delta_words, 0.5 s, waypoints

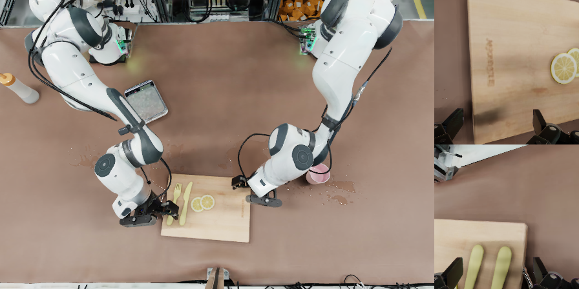R -210 993 70, 34 87 -36, -94 34 -7, 85. L 81 994 179, -38 92 -9, -92 -37 11, 85. Camera 1043, -2 94 34, 100 2 0

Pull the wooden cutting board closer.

R right 6 near 7 tipnear 1 tipright 1 L left 7 near 4 tipleft 1
